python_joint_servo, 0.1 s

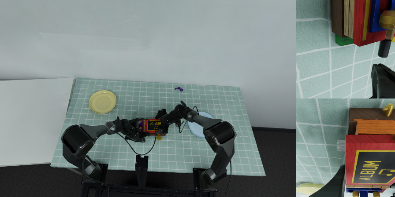R joints 31 105 -58 44 39 79, 272 -29 66, -1 50 -87, -100 -8 -3, 86. L joints -39 91 -37 -50 30 -1, 176 50 59, 0 -49 -87, 3 -87 49, 0. Camera -141 30 1025, 53 1 -85, 6 -100 3
right.servo_j([0.534, 1.837, -1.014, 0.762, 0.677, 1.373])
right.gripper.move(0.086)
left.servo_j([-0.675, 1.585, -0.638, -0.877, 0.519, -0.012])
left.gripper.move(0.000)

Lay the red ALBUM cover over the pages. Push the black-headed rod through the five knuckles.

right.gripper.move(0.073)
left.servo_j([-0.673, 1.586, -0.637, -0.891, 0.504, 0.000])
